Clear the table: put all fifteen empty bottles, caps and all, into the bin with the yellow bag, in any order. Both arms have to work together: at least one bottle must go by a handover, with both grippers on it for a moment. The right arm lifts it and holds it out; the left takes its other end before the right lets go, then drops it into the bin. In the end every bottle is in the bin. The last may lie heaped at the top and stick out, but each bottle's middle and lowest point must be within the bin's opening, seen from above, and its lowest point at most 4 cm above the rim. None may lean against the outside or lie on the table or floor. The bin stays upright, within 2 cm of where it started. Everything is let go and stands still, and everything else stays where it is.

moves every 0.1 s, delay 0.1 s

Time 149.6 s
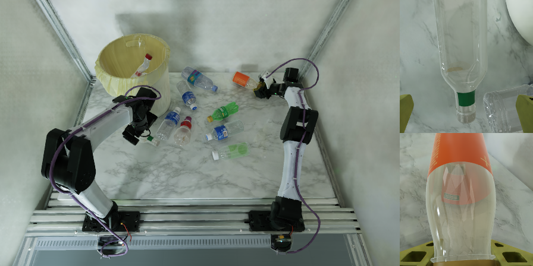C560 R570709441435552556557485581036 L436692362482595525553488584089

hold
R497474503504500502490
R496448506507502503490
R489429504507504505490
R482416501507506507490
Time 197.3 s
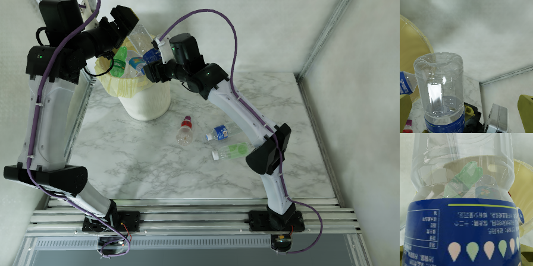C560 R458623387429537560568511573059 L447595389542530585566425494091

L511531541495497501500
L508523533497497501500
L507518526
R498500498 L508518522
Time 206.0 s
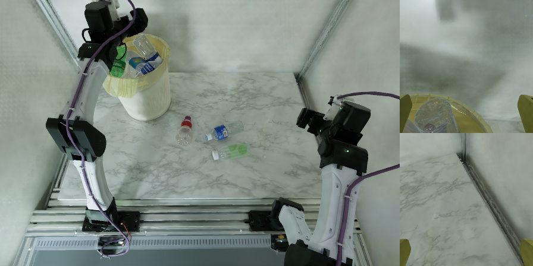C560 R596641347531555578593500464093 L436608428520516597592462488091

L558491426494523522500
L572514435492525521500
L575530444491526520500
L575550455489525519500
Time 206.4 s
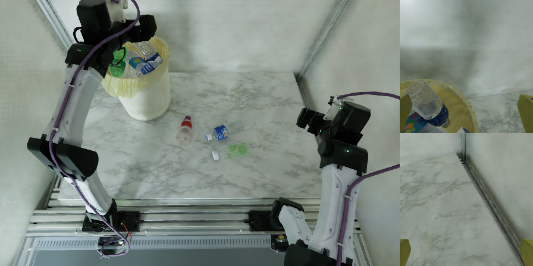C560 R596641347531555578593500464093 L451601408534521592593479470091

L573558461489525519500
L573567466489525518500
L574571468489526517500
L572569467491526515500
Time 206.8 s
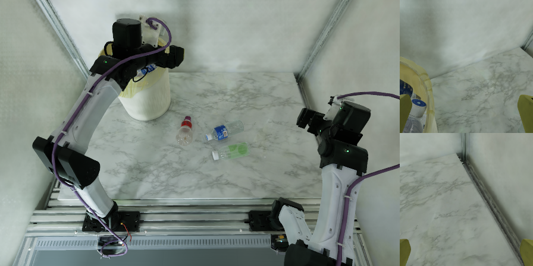C560 R596641347531555578593500464093 L474619397550537578586491450091

L571568468492526513500
L568575470492526512500
L565579473492525511500
L561582473492524510500
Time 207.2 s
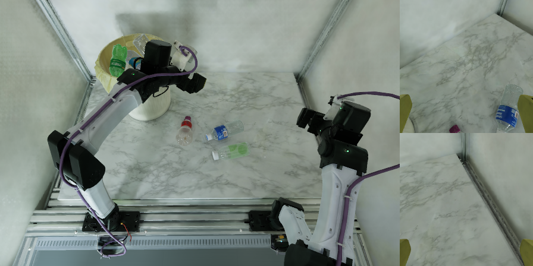C560 R596641347531554578593500464093 L493637387561550561572496431091

L559582473492524509500
L556582472492524508500
L553583472492524508500
L548581472492522507500
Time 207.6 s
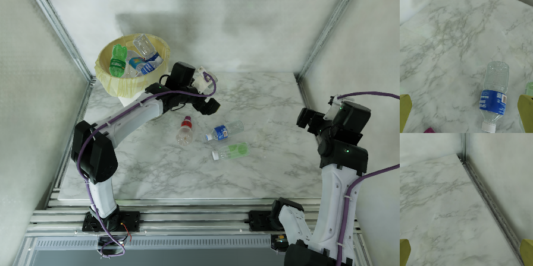C560 R596641347531554578593500464093 L509661381567561543557496418091

L544577473492520506500
L536567476492516506500
L529559479492513505500
L520545483493509504500
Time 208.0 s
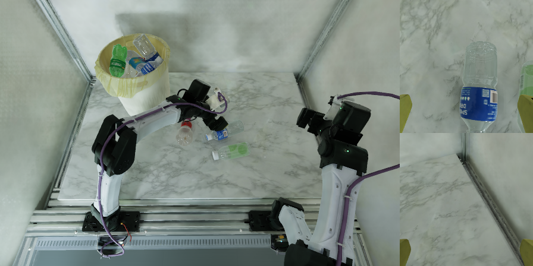C560 R596641347531554578593500464093 L519683375568568528544494410091

L515532487495507503500
L510514489496505501500
L507503489497503501500
L507503489497503501500
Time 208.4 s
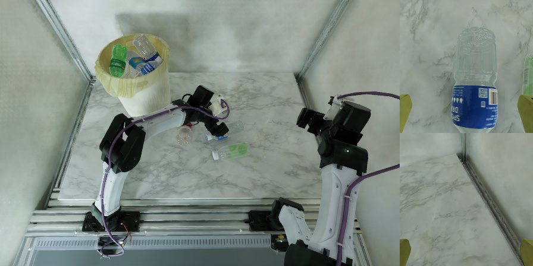C560 R596641347531554578593500464093 L521690374566571524541492409091

L507503489497503501500
L507503489497503501500
L507503489497503501500
L507503489497503501500
L506503490497503501500
L504503492497502501500
L501503496497501500500
L500503499
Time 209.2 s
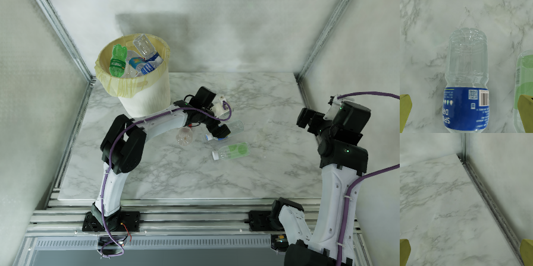C560 R596641347531554578593500464093 L523690372567571522539492408091

L499504500
L499503501
L499504501
L499504501
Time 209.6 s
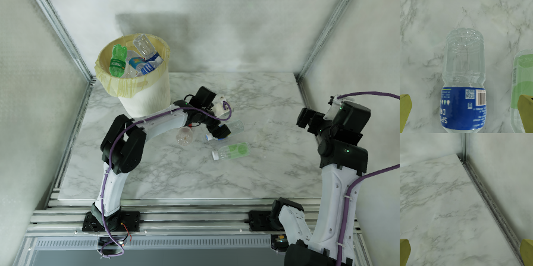C560 R596641347531554578593500464093 L523690371567571521539490408091

L499504502
L499503501
L499502501
hold
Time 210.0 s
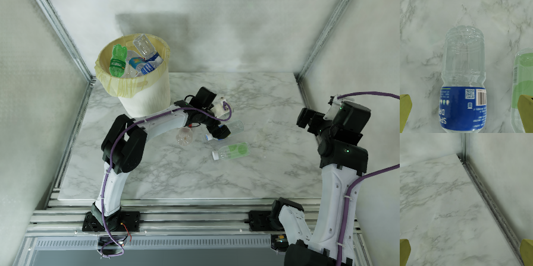C560 R596641347531554578593500464093 L523691371567572520539490408091

hold
L504511502501499499500
L507524505502498499500
L509535505502497499500
L509542503502497499500
L506542499501498500500
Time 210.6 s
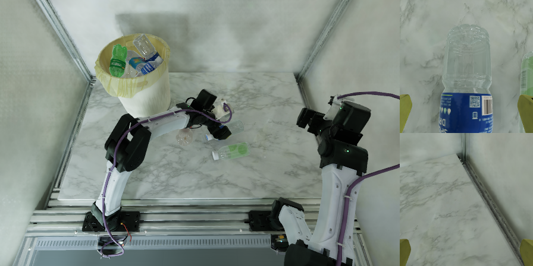C560 R596641347531554578593500464093 L524697372567571521539490409091

L504537499502499501500
L502529499
L500525499502499501500
L499520498501499502500
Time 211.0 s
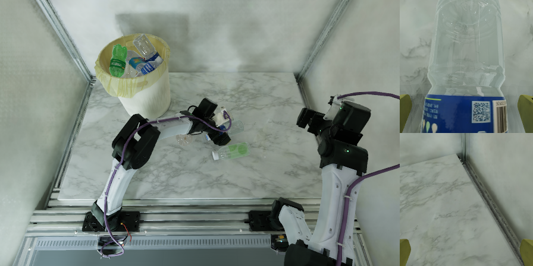C560 R596641347531554578593500464093 L525708371567572520539488409091

L499517498
L499512498501499502490
L499508498501499502490
L499507498501499502483
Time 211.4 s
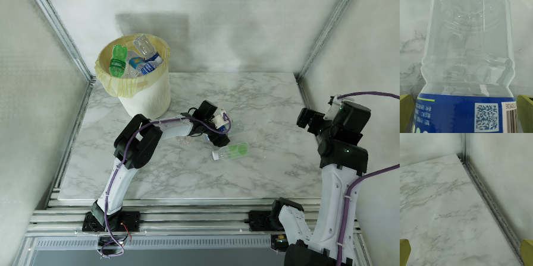C560 R596641347531554578593500464093 L525711371566572519540488409086

L499506498501499502489
L500499500502499501460
L501493501503500500460
L501492501503500500460
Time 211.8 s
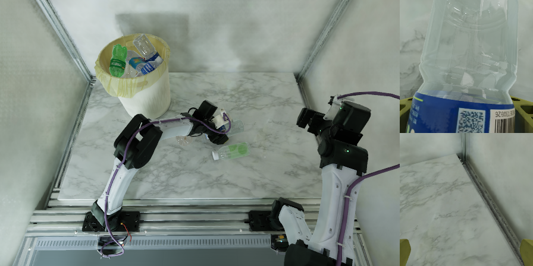C560 R596641347531554578593500464093 L525711371566572519540488409061

L501492501503500500460
L497475504503496500460
L492458506504492500490
L484438510504486500490
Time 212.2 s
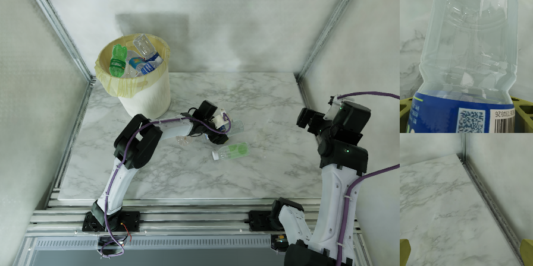C560 R596641347531554578593500464093 L525711371566573519540488409060

L477418514505482499490
L471399518507479497490
L466392519508478496490
L458395520507477496490
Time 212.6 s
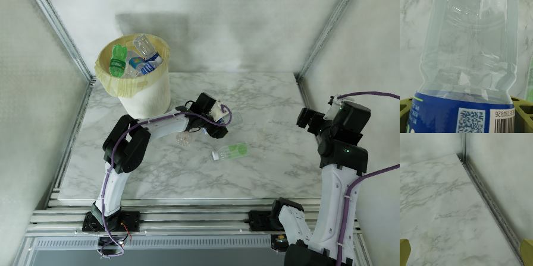C560 R596641347531554578593500464093 L521694372563572528551488415060

L449401521507475496490
L444408520506475497490
L442412517506475497490
L442413516506475496490
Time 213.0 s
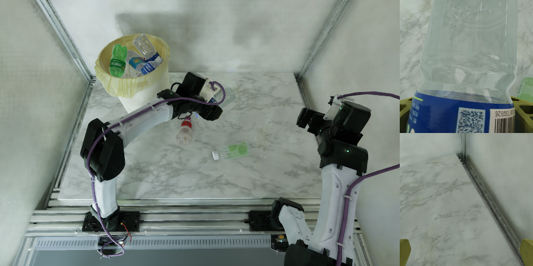C560 R596641347531554578593500464093 L510667378560568543566489426060

L440414514506475496490
L438418515506474496490
L436424516506473496490
L434436520504473496490
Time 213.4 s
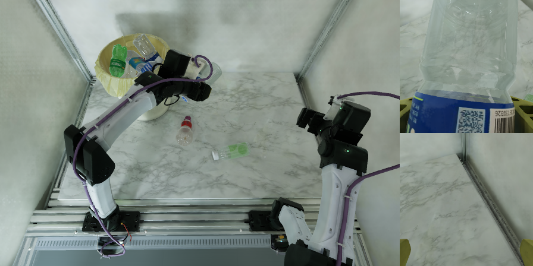C560 R596641347531554578593500464093 L496645385552563558580488441060

L434445523503473496490
L429448526504471494490
L427452529504470493490
L423461536505469492490
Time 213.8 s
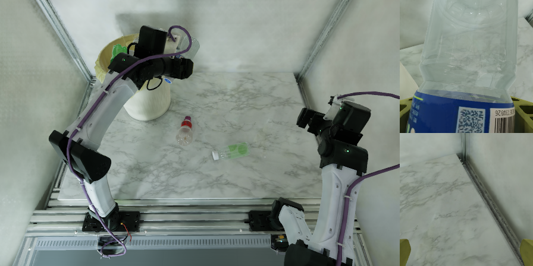C560 R596641347531554578593500464093 L478627393541557572591483461060

L421466542507469491490
L419486545506469491490
L420501546506469492490
L427508540507472492490
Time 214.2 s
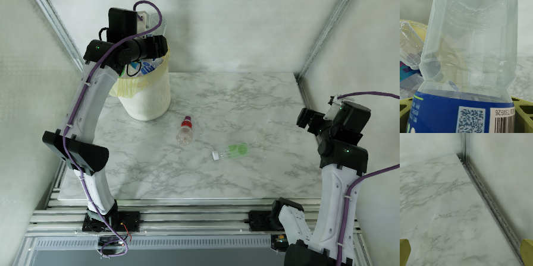C560 R596641347531554578593500464093 L455619405524550583596475487060

L434511535509474493490
L449518527507480495490
L459516521506484497490
L471507513506489499490
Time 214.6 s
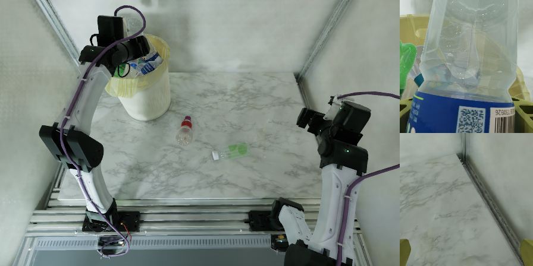C560 R596641347531554578593500464093 L437630414508552585595470509060

L478500508505491501490
L485495503504494502490
L490491501504496503490
L490491500504496503490
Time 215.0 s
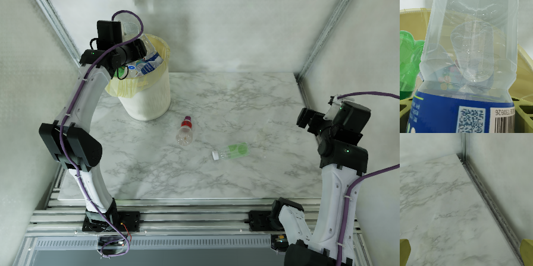C560 R596641347531554578593500464093 L434634416506552585594469513060

L490491501504496503490
L490491501504496502490
L490491501504496502490
L490491501504496502490
L490491501504496502490
L490492501504496502490
L491493500503497502490
L494493499503498502490
L497491498
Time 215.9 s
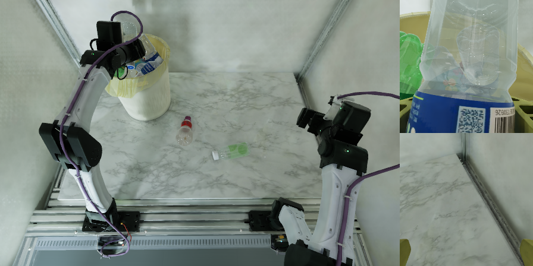C560 R596641347531554578593500464093 L432634417502551586594470515060

L499491497
L500491497
L501491496
L501492497
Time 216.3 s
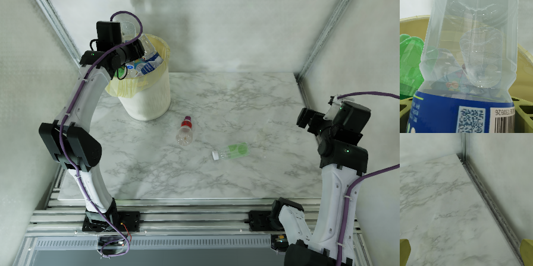C560 R596641347531554578593500464093 L431634417501550586594471516060

L501495498
hold
L501502500
L501502500
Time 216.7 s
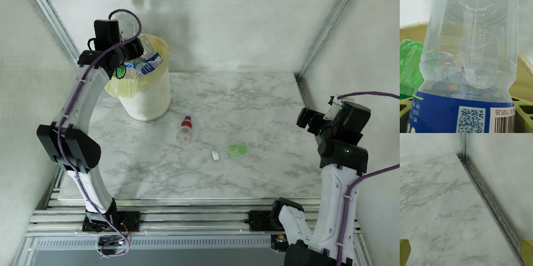C560 R596641347531554578593500464093 L431631416501549587595471515060

L501502500
L501502500
L501502500
L501502500
L501502500
L501502500
L501502500
L501502500499500499533
L501502500499500499533
L501502500499500499529
L501502500
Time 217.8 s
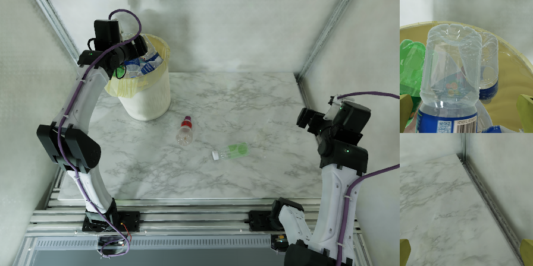C560 R596641347531554578593500464093 L431631416501549587595471515090

L501502500
L501502500
L501502500
L501502500
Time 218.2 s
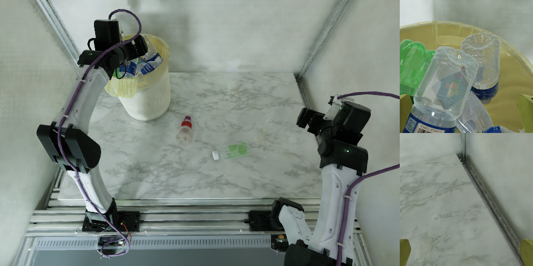C560 R596641347531554578593500464093 L431631416501549587595471515091

hold
L505489487500504503500
L509476474501508507500
L518470458500514512500
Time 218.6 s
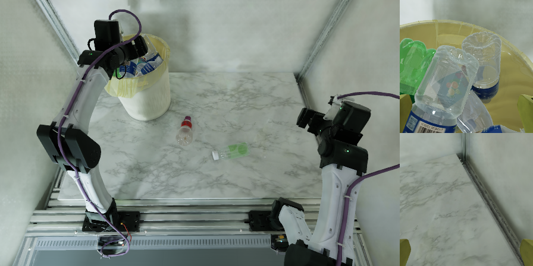C560 R596641347531554578593500464093 L431632416501550587595472515091

L527465446501519516500
L546469437502526518500
L558482435501530519500
L567498440500532518496
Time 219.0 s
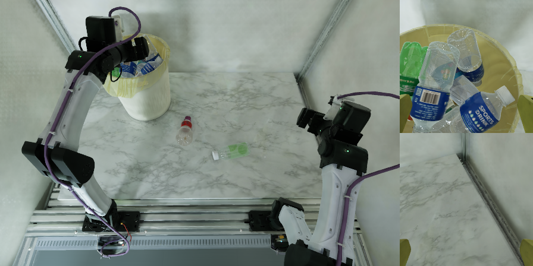C560 R596641347531554578593500464093 L439619400509547588599483498091

L570508446500532516500
L573517453501532514500
L574521457502532511500
L576536463501532510500
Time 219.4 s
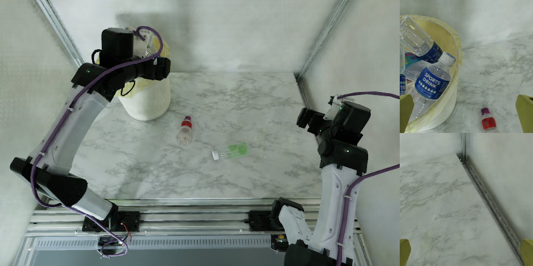C560 R596641347531554578593500464093 L461620383530550581594496467088

L578546469500532508500
L577552470500531507500
L575553469500531505500
L573555470500530504500
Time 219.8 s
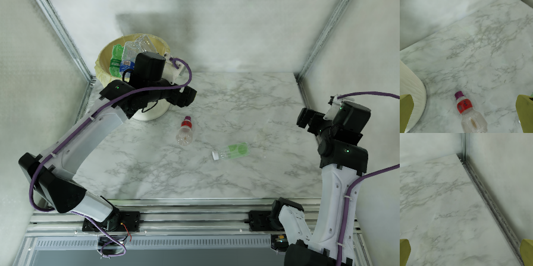C560 R596641347531554578593500464093 L484635371549557566580502439088

L571559470500530504500
L570563470500529504500
L568565468500530504500
L566566468499529503500
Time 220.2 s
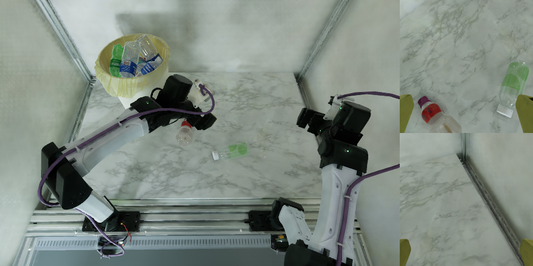C560 R596641347531554578593500464093 L504653360561563548560503420088

L563569468499529503500
L554570470499526503500
L547571472498524503500
L534564477498519503500
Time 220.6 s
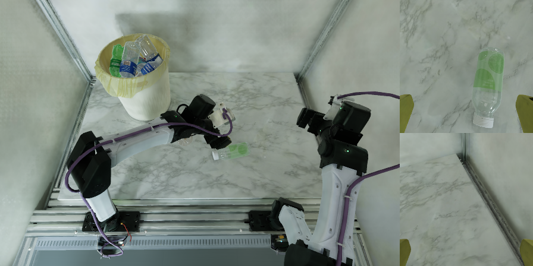C560 R596641347531554578593500464093 L521674351568568529538502407088

L525557483498515503500
L515545486498511503500
L510537489497508502500
L505521491498505502500
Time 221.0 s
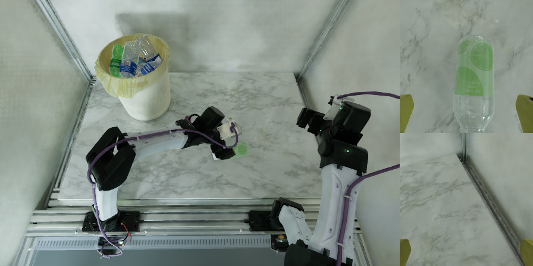C560 R596641347531554578593500464093 L527688348567571519527500404088

L501510492499503501500
L500508493
L501509492499503501500
L501508492
L501508492
L501508492
L500508493
L500508493
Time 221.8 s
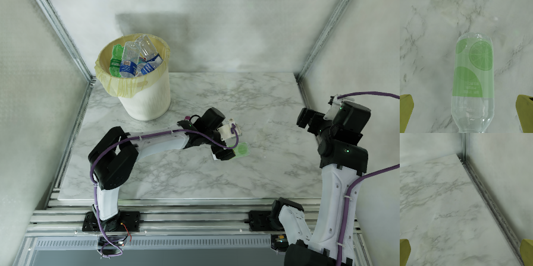C560 R596641347531554578593500464093 L528690347567572518527499404088

L501507494
L501504496
L502502498
hold
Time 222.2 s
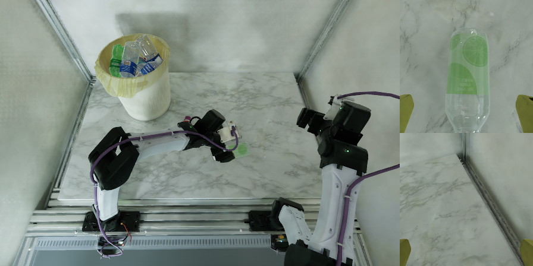C560 R596641347531554578593500464093 L528691345567572516525499403088

hold
hold
L500502501
L500502501
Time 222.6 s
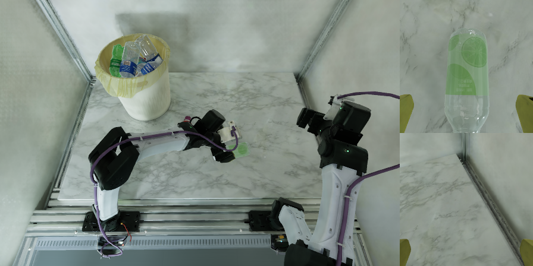C560 R596641347531554578593500464093 L528691345567572516524499403088

L500502501
L500502501
L500502500
L500502501
L500502501
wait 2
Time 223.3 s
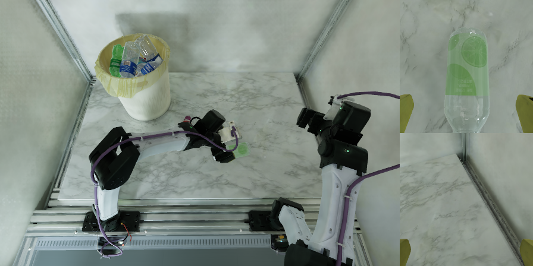C560 R596641347531554578593500464093 L528691345567572516524499403088

hold
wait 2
L502509502501500498500
L505520502502500497500
L505530502502500497500
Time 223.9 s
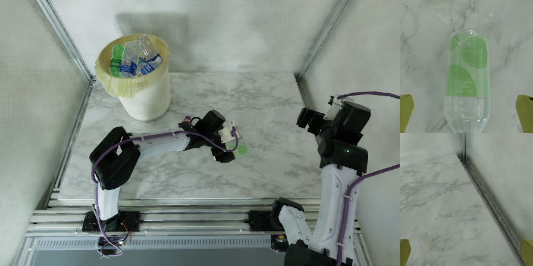C560 R596641347531554578593500464093 L528692346568571517524499403088

L503537500
L502535499
L501529499501500499500
L501523498500500500500
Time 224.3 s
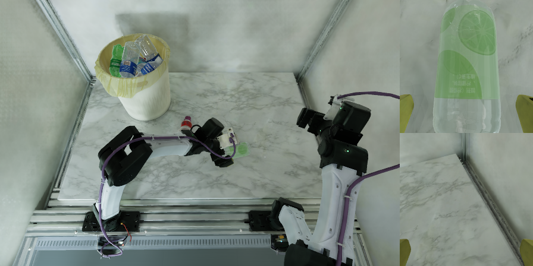C560 R596641347531554578593500464093 L528705345567572516524499403088

L500520498
L498516497499500501500
L497514496
L498509496499500501489
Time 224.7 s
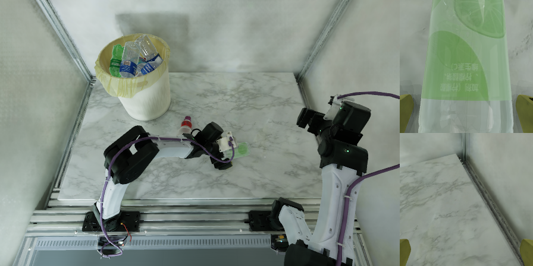C560 R596641347531554578593500464093 L528710345567572516524499403088

L498505497499500501489
L499503497499500501484
L499502497499500501489
L500496499500500500460
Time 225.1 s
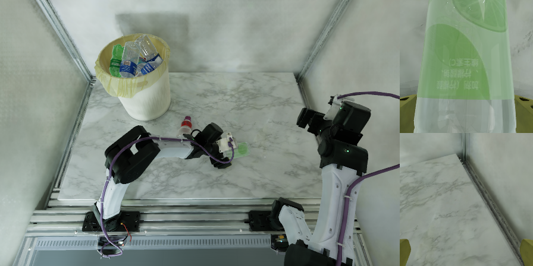C560 R596641347531554578593500464093 L528711345567573516524499403071

L502491501501500499460
L502491501500500499460
L502490500500500499460
L499471504501497499460
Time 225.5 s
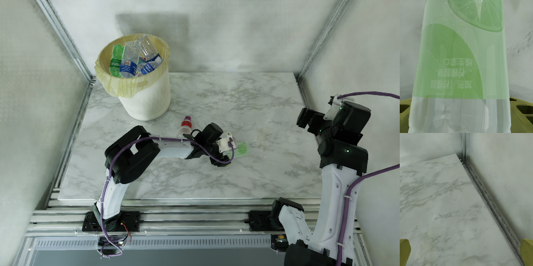C560 R596641347531554578593500464093 L528711345567573516524498403056

L496453508501493499490
L486435512500489501490
L476419516500485501490
L466405524502481500490
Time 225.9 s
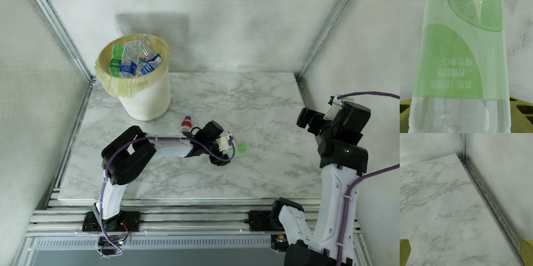C560 R596641347531554578593500464093 L527706345565574516526498404056

L456403528502478500490
L445408535501476500490
L439413537501475500490
L436418536501475500490
